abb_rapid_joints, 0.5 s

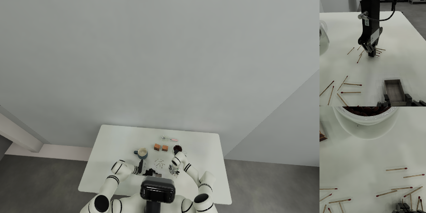R joints 37 109 -123 -77 37 84 80, 280 -168 12, 0 -1 -100, -55 -83 1, 2. L joints -67 -122 -98 35 75 -68 158, 251 -17 16, -7 -78 -62, -100 8 0, 31. Camera -43 -13 1319, 62 -3 -79, -1 -100 3
T_ROB_R: MoveAbsJ [36.7,109.0,-123.1,-77.0,37.0,84.4,79.7], vmax, fine, tool0;
T_ROB_R: g_MoveTo 1.8;
T_ROB_L: MoveAbsJ [-66.7,-121.5,-97.7,35.2,74.9,-67.9,157.9], vmax, fine, tool0;
T_ROB_L: g_MoveTo 31.5;

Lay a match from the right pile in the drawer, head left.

T_ROB_R: MoveAbsJ [41.0,127.7,-116.2,-74.7,21.6,93.8,128.8], vmax, fine, tool0;
T_ROB_R: g_MoveTo 0.0;
T_ROB_L: MoveAbsJ [-66.7,-121.5,-97.7,35.1,75.0,-67.8,157.8], vmax, fine, tool0;
T_ROB_L: g_MoveTo 29.8;
